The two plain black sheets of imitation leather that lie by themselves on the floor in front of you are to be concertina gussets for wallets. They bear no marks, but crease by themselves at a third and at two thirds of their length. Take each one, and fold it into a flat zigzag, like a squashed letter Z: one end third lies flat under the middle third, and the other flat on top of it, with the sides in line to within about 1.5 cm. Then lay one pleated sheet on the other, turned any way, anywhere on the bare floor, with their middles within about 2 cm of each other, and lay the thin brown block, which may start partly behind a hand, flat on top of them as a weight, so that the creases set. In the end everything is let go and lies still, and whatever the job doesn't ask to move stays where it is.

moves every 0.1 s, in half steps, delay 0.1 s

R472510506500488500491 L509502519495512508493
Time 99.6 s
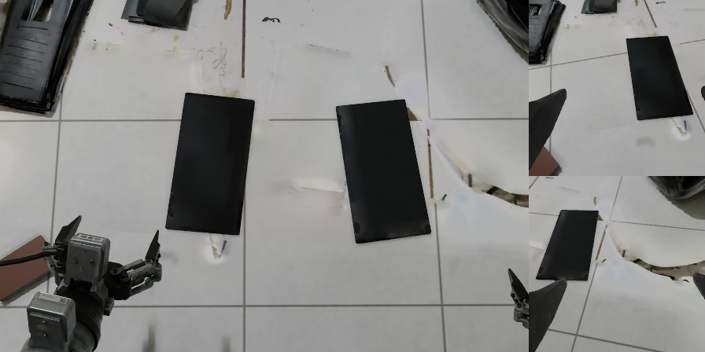C574 R591744295483562577598501522102e608647163 L454743308517558580598496482101e420666166

R443522512500478500491 L519504539491524517493
R456518509500484500494 L517492539497518510495
R456518509498482500490 L520498537497520510491
R443524510498476498491 L525510540491526517492e443534578
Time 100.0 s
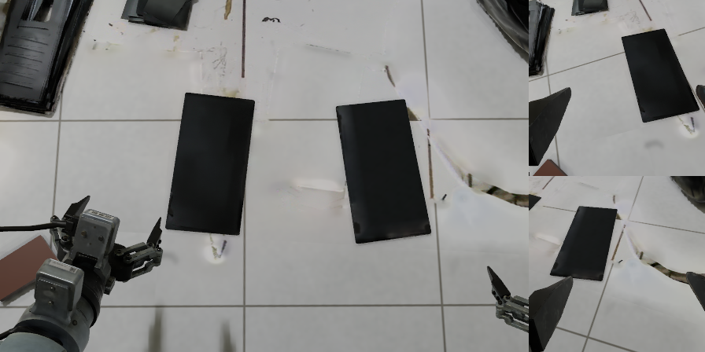C574 R583747297474562574595501532092e610650166 L456744313521564574595504470095e414670174

R459516511500482500494 L516502537495518512494
R454518509500482500490 L520506537495520510491
R443524512500476498491 L525518538491526515492
R456516509500484500493 L514508537497518512494
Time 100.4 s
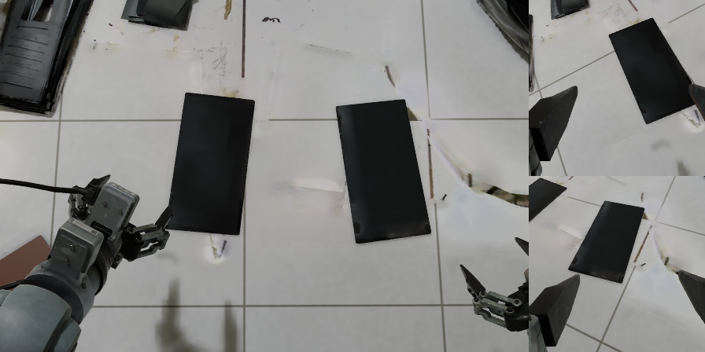C574 R571751299462563568588500548078e614654173 L460747321525571566587512453083e404676190

R458518509500484500490 L518512535495518512491
R443524510498476500491 L525526538489526517492e447510610
R457516511498482500494 L515512539495518512495e442496598
R459516513500482498490 L514516537495520512491
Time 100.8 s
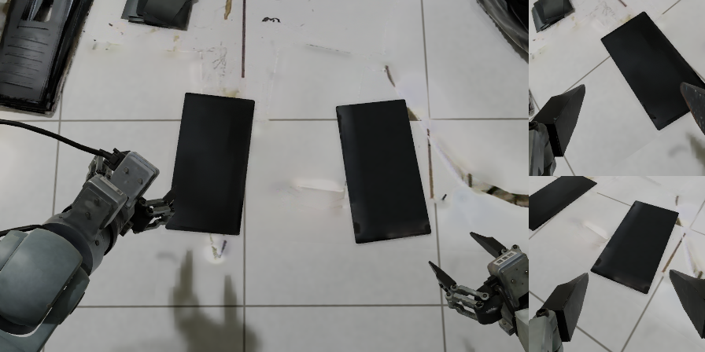C574 R562754301455563563582501558069e615658179 L462749327527576560580517442075e396677207

R443524510500476498491 L522530537489528517492
R458516509500484500494 L505520538495520516494e434438651
R459516511500484500490 L508522538495520516491e469448634
R443526510498476500491 L522536537489526519492
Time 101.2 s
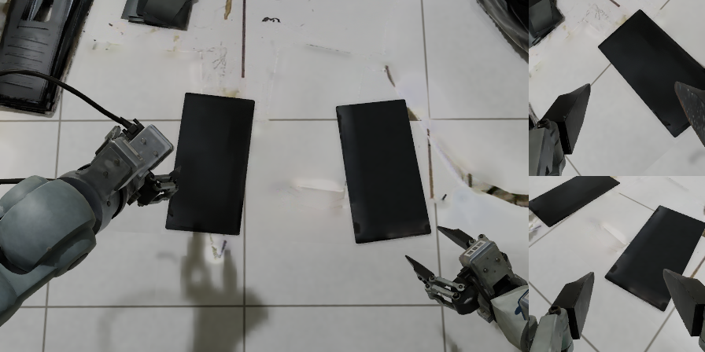C574 R552758303446564556572500569057e616664187 L467754333529582549568519429065e381666239

R457516511500484500494 L507520538495520516495
R459516513500484500490 L505522540495520516491
R442524508498476500491 L515540539489526519492
R457516513500484500493 L509524540495518514494
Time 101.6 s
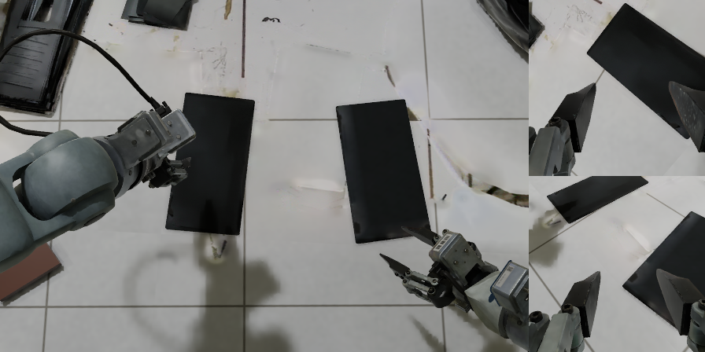C574 R541762305438564546560501580044e614670194 L470760341527588540552521418055e382659261

R457518513500484500489 L505526542495518514491
R443526510500476500491 L513542539491526519492
R457514513500484500494 L509526540495518514494
R459516513500484498490 L503528540495516514491
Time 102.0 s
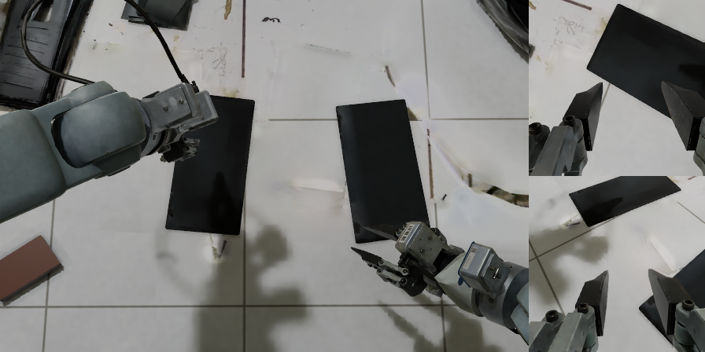C574 R533766308433564539551501586035e612676202 L473765347524591533539522411047e389655277

R445524510500476498491 L509542544491524519492
R455516511500484500494 L510530537493516513495e550482565
R459516513500484500490 L503530542495516514491e556478564
R446526508498476500491 L501544548491524521492
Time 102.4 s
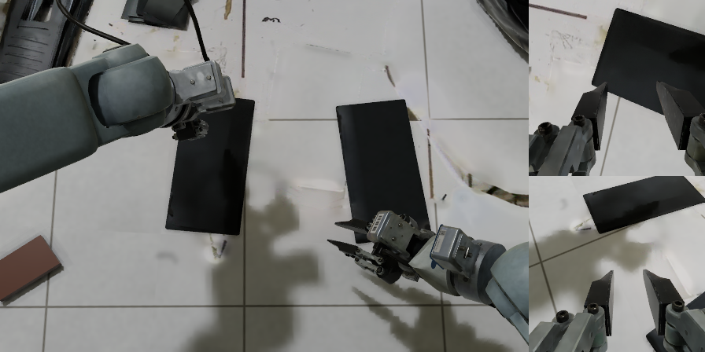C574 R524769310430564530540500592025e608681210 L475771354519595525525520405039e399653289

R455516511500484500494 L509530540495518514494
R459516513500484498490 L499530546497516514492
R452522507498480498492 L499542540491520517494
R455514513500482502495 L509532540493516514495
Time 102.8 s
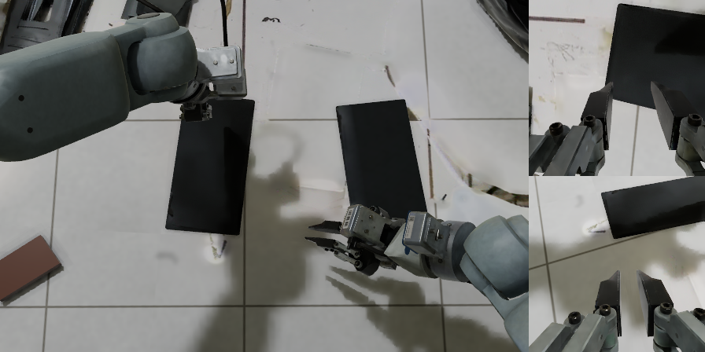C574 R514773311426565519526501596012e604686219 L478778361513598518508517402029e412652299

R471514510500488500490 L494528536497510512500
R478516505500490498490 L492532527497510510500
R476510504500490500500 L497528520497508508500
R482508503500492500500 L495524514498506506500
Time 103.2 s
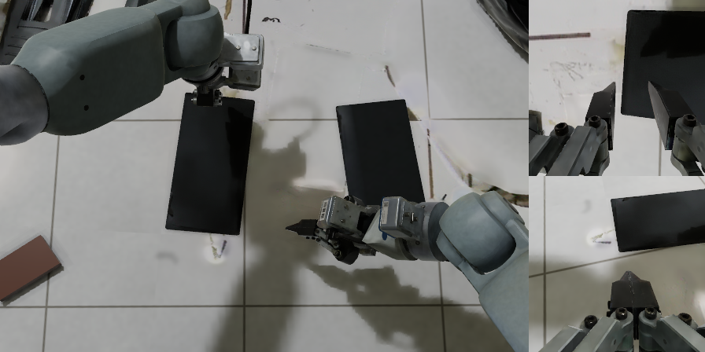C574 R507775313425565512516501599000e599689227 L480784367507599513497513401027e427653304

R486508503 L493522511498504506500
R488506501498496500500 L492520507498504506500
R490504501498496500500 L498514506498504504500
R490504503500496500500 L496514506498504504500
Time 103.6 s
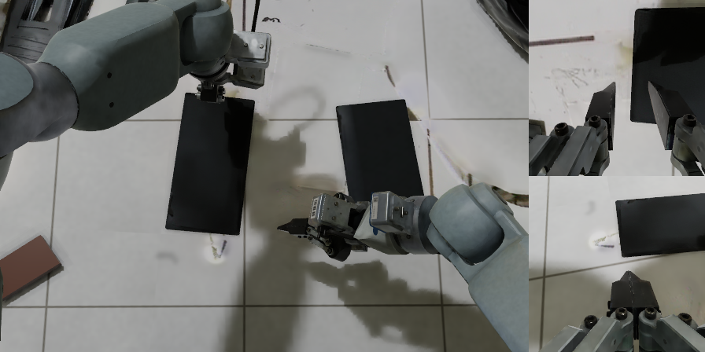C574 R505777313424565509514502599000e597690230 L480787369505599512494512401027e433655305

R490504501500496500500 L496514506
R490504499500496500500 L496514504498504504500
R494504500 L496512502
R496502500 L496506502
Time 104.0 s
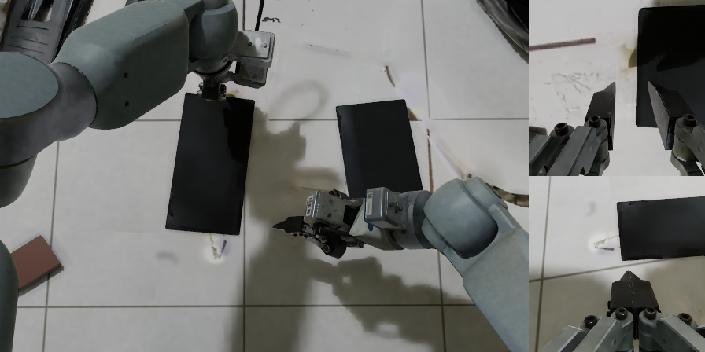C574 R503777314424565508512502599000e596690232 L480789370503599511491512401027e438656305

L494504498
L494502496
L496502496
L498502498
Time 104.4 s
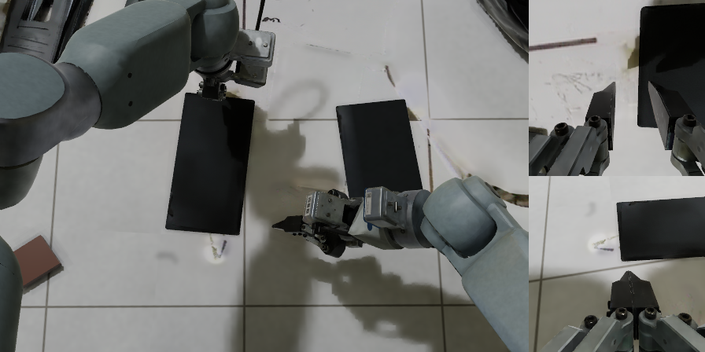C574 R503777314424565508511501599000e596690232 L480790371503599511490511401027e439657305

hold
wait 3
L502506496498498500500
L506510494
L508512493500496498500
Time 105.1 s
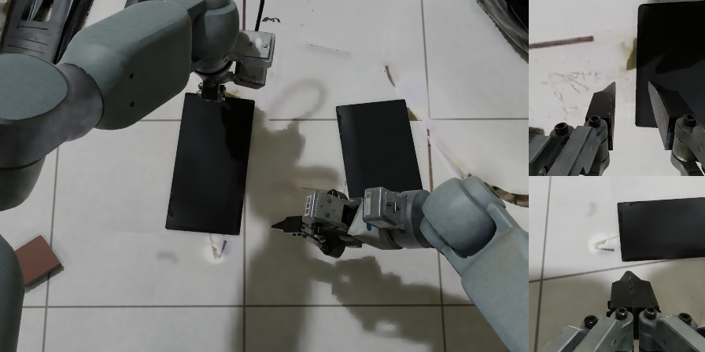C574 R502777314424565508511502599000e596690232 L480791370502599510491511401027e440657305

L504512496
L502512500
L502508504
L504510506
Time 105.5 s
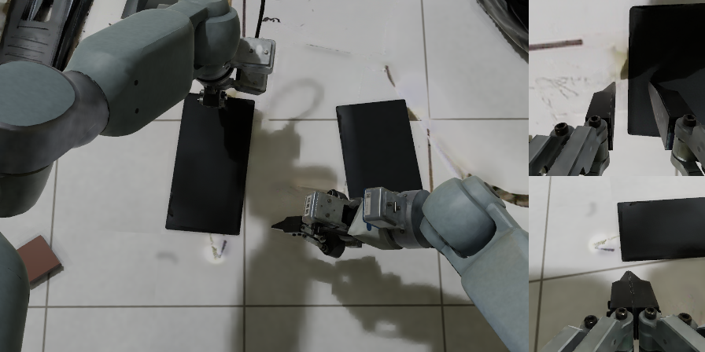C574 R502777314424565508511502599000e596690232 L480793369502599510492510401027e441659304

L502512506
L502510504
L500500500500500500500
hold
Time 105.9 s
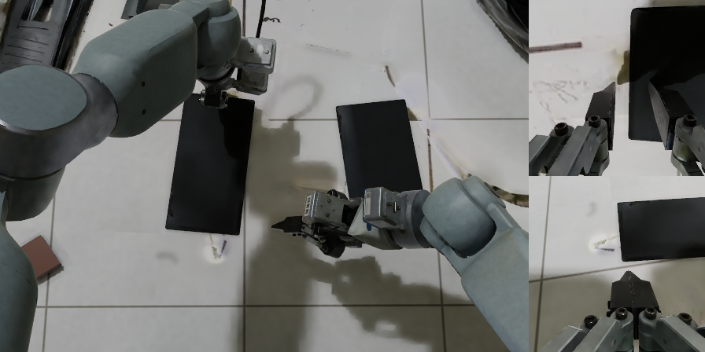C574 R502777314424565508511502599000e596690232 L480794369502600509492510401027e443660304

hold
hold
L500500500500500500474
L500500500500500500474
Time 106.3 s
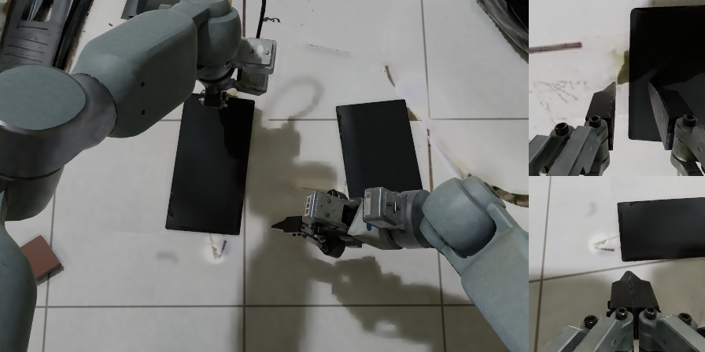C574 R502777314424565508511502599000e596690232 L480794369502600509492510401022e443660304

L500498504500500500483
L500498504500500500492
L500500502500500500492
L500500500500500500492
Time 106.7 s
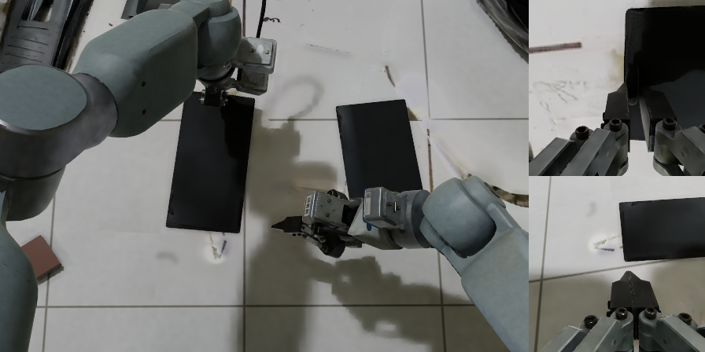C574 R502777314424565508511502599000e596690232 L480794369502600509492509401009e443660304

hold
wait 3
L500470494
R502500498 L499440488
L505422490
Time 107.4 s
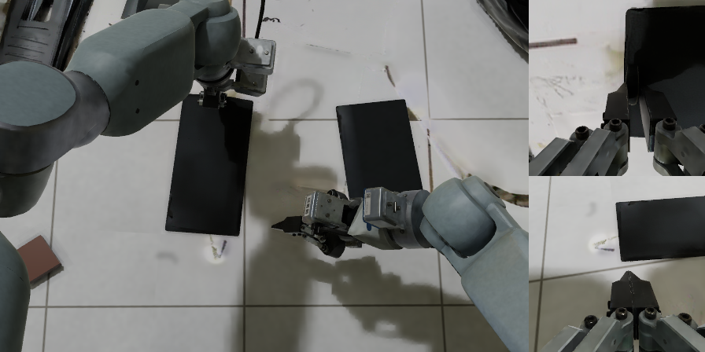C574 R502777314424565508511502599000e596690232 L479791367501600509493509401009e440658304

L514446493
R502500498500498498500 L515450485
L506440476504500498492
R502500500 L506426474506500496492
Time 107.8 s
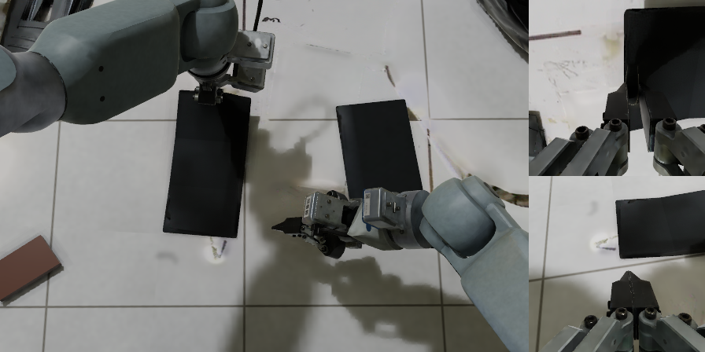C574 R502777314424565507511502599000e596690232 L478780364501600510492510401009e429650307

L515450481
L516454475
L506446464504500498492
R502502500 L503438456
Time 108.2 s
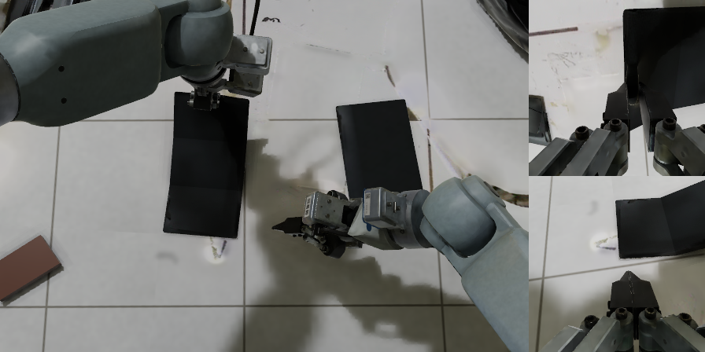C574 R503777314424565507511502599000e596690232 L478770359501599511493512401009e419643306

L512458469
L514464463504502498492
R502502498 L503462452
L484458443506506504492
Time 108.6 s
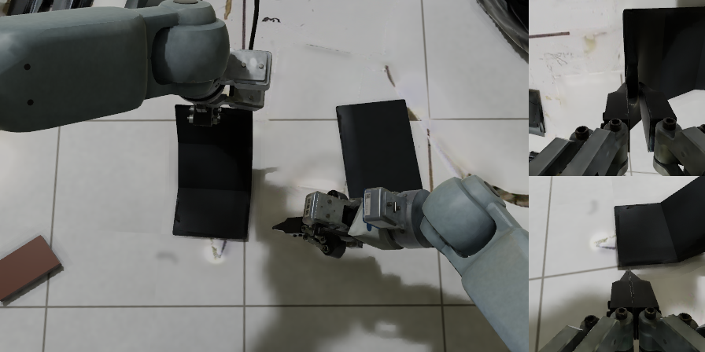C574 R503777314425565507510501599000e596690233 L479761349503599514494514401009e413633307

L489474461
L491486453e505450508
R502500498 L492488440e507450508
R502500498500498500500 L491488426502502502492
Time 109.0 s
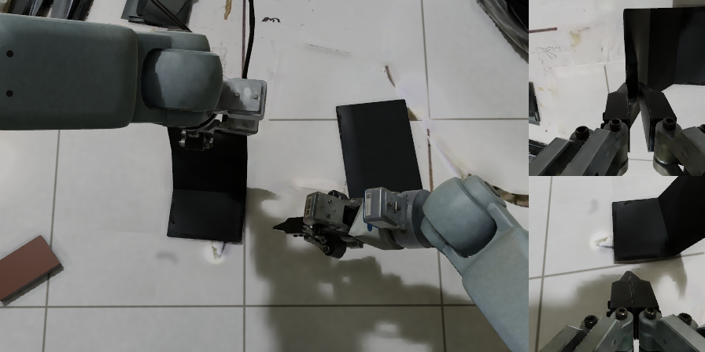C574 R503778314425565507510501599000e596690233 L477758340503599515494516401009e413621309

L497492450
L497500448
R500500500 L494504442e502486502
L493508422
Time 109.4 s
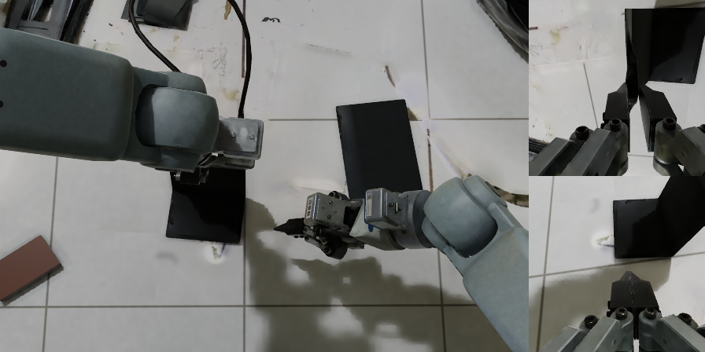C574 R503778313425565506510502600000e596690233 L476757327503599517494517402009e413616309

L497504448
R502500500 L495512450
R502502498 L492524444498500498492e516504507
L491534422e521510509
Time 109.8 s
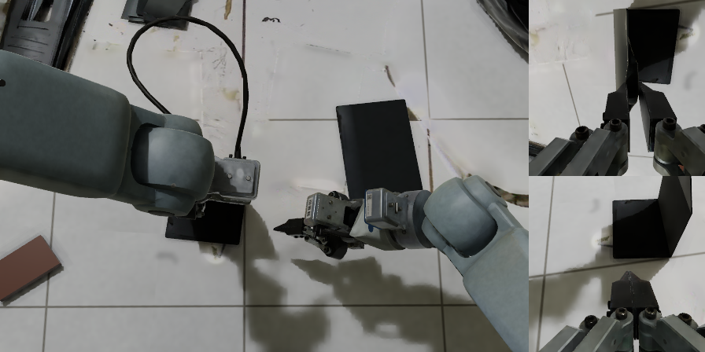C574 R503778313424565506510501600000e596690233 L475759318503599517493517402009e414616310

L493520452
R502500498 L495528456494502502492
L497540452494500500492e535518512
R502500498 L494550442492500501492e543524513
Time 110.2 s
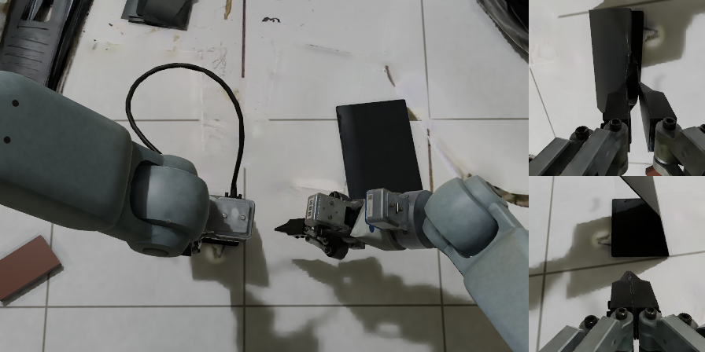C574 R504778313425565506510501600000e596690233 L474766306504599513493513401009e418619311

L492532462
R472508504 L492534466494500502492
R444514506 L495546460492500501492e543522511
R424516505 L495556448490500501492e553528513
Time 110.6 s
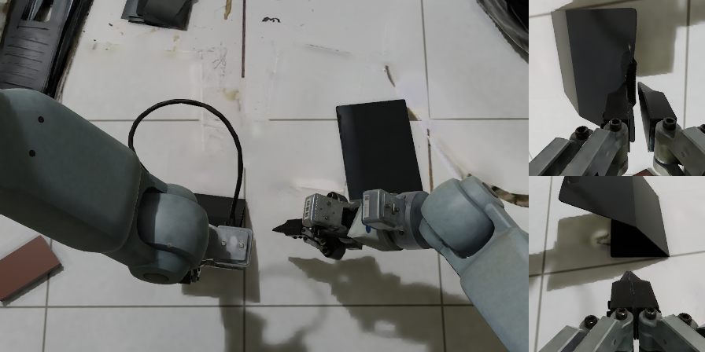C574 R501779313425566506510501600000e595691233 L473773298503600509493509401009e423623313

R452512505 L490536473
R464526506 L490540475494500502492
R462542507 L496552468490498503492e528538500
R448548503 L495564458488500503492e530548496
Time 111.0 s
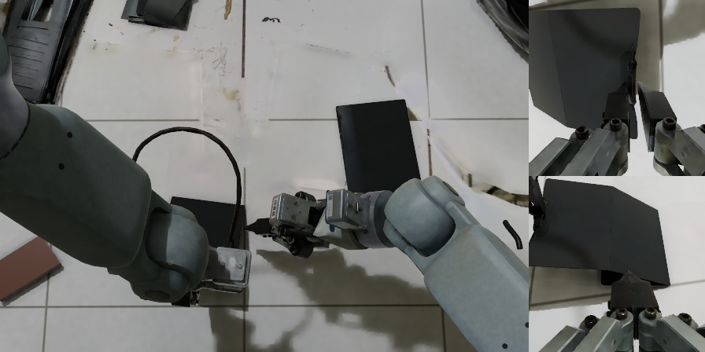C574 R489784314424565507510501600000e586694237 L472783289502600502493502400009e430629314

R468534502 L496542474492500501492
R486534503 L495516492
R492544505
R492530501 L501472510
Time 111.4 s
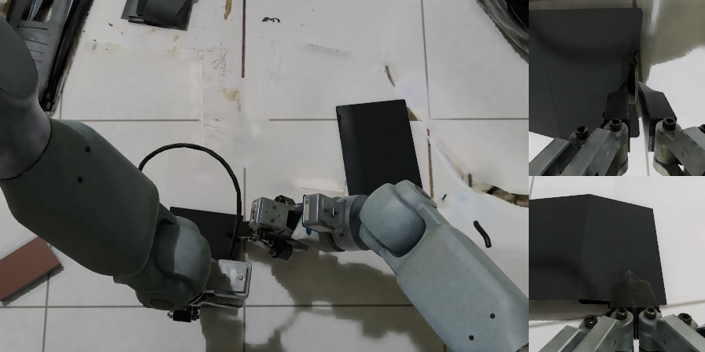C574 R484792315424565507510501600000e580696240 L472788286501600498493498400009e432632313

R498514498e501496516 L503442518
R502502500e509494515 L503450516
R506504500 L510460527
R506504500 L511458543e511446509
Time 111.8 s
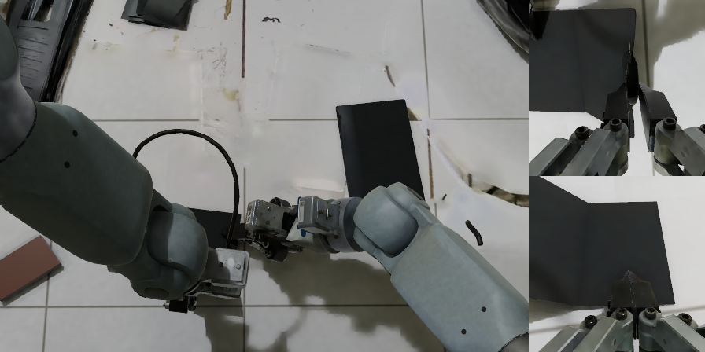C574 R483793315424565506509501600000e579695242 L471780289501600498492498400009e431625314

R506504502 L511460547e515448509
R504504500 L510472555
R504504500 L508482562
R504504500 L508486566
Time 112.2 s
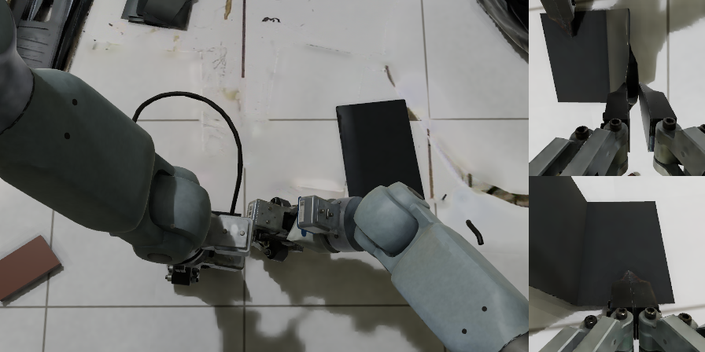C574 R483793315424565506509501600000e579695242 L473774298501600497493498400009e433618316

R520492499 L511496571
R536482496e540488497 L511506575
R540478495e542486495 L509508578
R546476493 L506518568e502520500
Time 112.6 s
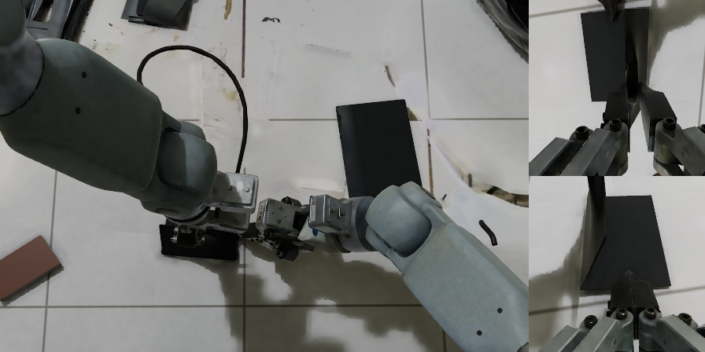C574 R489792315425566506510502599000e584694241 L474774310501600497492497400009e435617316

R548468493 L508530558e500534498
R564472494 L512534555
R534480498 L510520537
R522478497 L510524527
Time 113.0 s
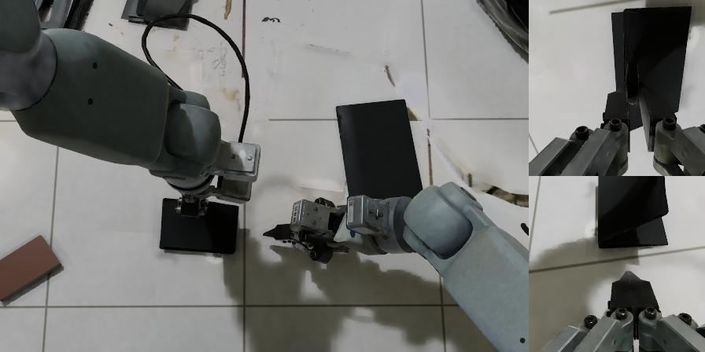C574 R500788313425566506510502600000e593691238 L474779321501600498493498400009e437622316

R522472495 L509536519
R532476498 L509538521e497546492
R524478498 L505532520e489542493
R508484497 L507516514
